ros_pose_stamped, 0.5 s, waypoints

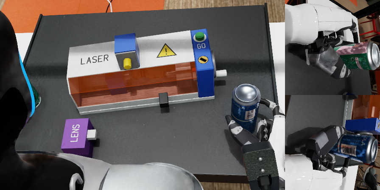R 303 -252 71, 79 60 -13, 61 -79 -1, 66, tips 11 64 186, 0 146 184, -11 83 117, -28 85 117, -46 87 119. L 365 263 87, 85 -52 -10, -52 -85 -1, 65, tips 6 -61 187, -4 -145 182, -16 -83 118, -33 -83 117, -51 -87 118. Camera -117 -199 740, 55 19 -81, 11 -98 -16
right_pose: {position: {x: 0.3027, y: -0.2524, z: 0.0707}, orientation: {x: -0.713, y: -0.240, z: -0.623, w: 0.214}}
right_gripper: {position: 0.0658}
right_thumb: {thumb_x: 0.0113, thumb_y: 0.0635, thumb_z: 0.1857}
right_index: {index_x: 0.0001, index_y: 0.1456, index_z: 0.1841}
right_middle: {middle_x: -0.0107, middle_y: 0.0826, middle_z: 0.1165}
right_ring: {ring_x: -0.0280, ring_y: 0.0846, ring_z: 0.1169}
right_little: {little_x: -0.0460, little_y: 0.0872, little_z: 0.1191}
left_pose: {position: {x: 0.3651, y: 0.2633, z: 0.0869}, orientation: {x: 0.714, y: -0.204, z: 0.646, w: 0.178}}
left_gripper: {position: 0.0654}
left_thumb: {thumb_x: 0.0063, thumb_y: -0.0610, thumb_z: 0.1873}
left_index: {index_x: -0.0035, index_y: -0.1446, index_z: 0.1823}
left_middle: {middle_x: -0.0156, middle_y: -0.0834, middle_z: 0.1177}
left_ring: {ring_x: -0.0330, ring_y: -0.0833, ring_z: 0.1168}
left_little: {little_x: -0.0508, little_y: -0.0871, little_z: 0.1179}

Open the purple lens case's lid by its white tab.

right_pose: {position: {x: 0.3035, y: -0.2499, z: 0.0741}, orientation: {x: -0.709, y: -0.245, z: -0.624, w: 0.220}}
right_gripper: {position: 0.0751}
right_index: {index_x: 0.0001, index_y: 0.1469, index_z: 0.1840}
left_pose: {position: {x: 0.3643, y: 0.2617, z: 0.0854}, orientation: {x: 0.715, y: -0.205, z: 0.643, w: 0.181}}
left_gripper: {position: 0.0752}
left_index: {index_x: -0.0035, index_y: -0.1456, index_z: 0.1823}
